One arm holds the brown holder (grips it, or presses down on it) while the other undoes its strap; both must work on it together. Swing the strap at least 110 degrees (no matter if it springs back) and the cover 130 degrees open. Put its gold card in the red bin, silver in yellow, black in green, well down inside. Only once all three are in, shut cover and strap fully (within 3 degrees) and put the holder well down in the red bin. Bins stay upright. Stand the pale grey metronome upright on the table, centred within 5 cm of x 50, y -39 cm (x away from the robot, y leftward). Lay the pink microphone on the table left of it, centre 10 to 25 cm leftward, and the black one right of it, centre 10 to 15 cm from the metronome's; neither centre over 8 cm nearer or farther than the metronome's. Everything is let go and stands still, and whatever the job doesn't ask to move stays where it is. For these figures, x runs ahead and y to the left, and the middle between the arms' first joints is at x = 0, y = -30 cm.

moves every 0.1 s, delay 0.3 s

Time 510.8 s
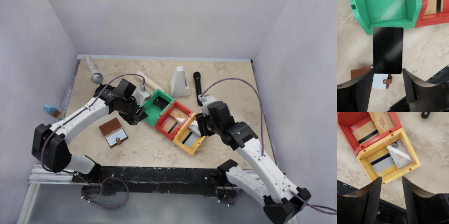C561 R545698340472575560592503539040 L468712359531591526570496429053

R503510496496502497500 L517484530508491499490
R503510496496502497500 L514486527508492500490
R503510496496501498500 L511486524508492500490
R503510496496501498500 L510485523508493500490
R503510496496501498500 L509484522508493500490
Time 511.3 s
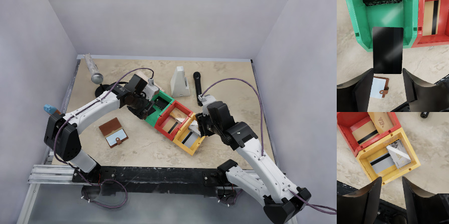C561 R545698340473575560592502539040 L476713364529591528574497433053

R503510496496501498500 L508485522508494500490
R503510496496501498500 L507486521508494500490
R503510496496501498500 L507486521507494500490
R502509497497501498500 L505486519507494500490
R502508497497501498500 L503485518508495500490
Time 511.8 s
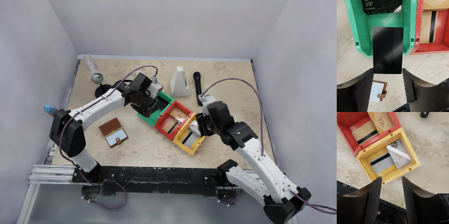C561 R545698340473575560592502539040 L479713367529591530576497435053

R501504498 L500486515507495500490
R501502500 L500485515507495500490
L500485515507496500490
L500485515507496500490
L500486515507496500490
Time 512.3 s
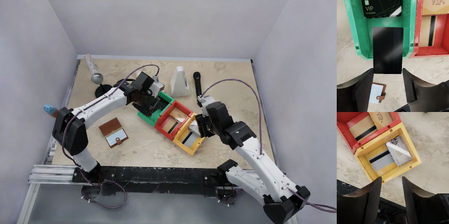C561 R545700339474577558592502538040 L480713368528591530577497436053

L500486515507496500490
L500486515507496500490
L500486515507496500490
L500486515507496500490
L500487513506496500490
L499492509505497500490
L499496505503498500490
L499499502
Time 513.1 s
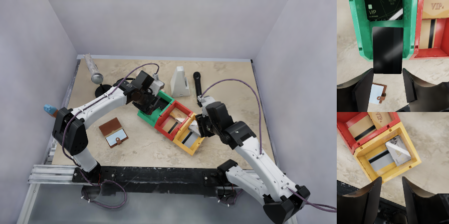C561 R545701339475578558593502537040 L481710371528590534578500437053

L499499501
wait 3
L500510501497499503490
L501521502493499506490
L502531502490500508490
L502536501488500509490
L499533497490500507490
L498527497494500505490
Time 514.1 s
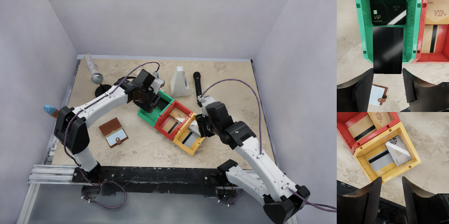C561 R545701339475578558593502538040 L482713373525591533579501439053

L498516497497500503490
L498516497
L498520496
L497524495497500502490
L497521495497500502490
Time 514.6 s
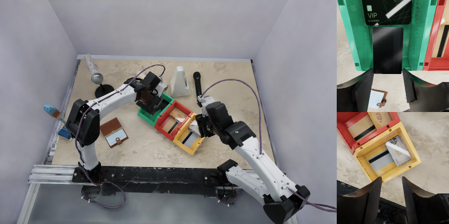C561 R545701339475578558593502538040 L483722374520594528579501439053

L498518496
L498516497
L498517496
L497519495497500502490
L496521495497500502490
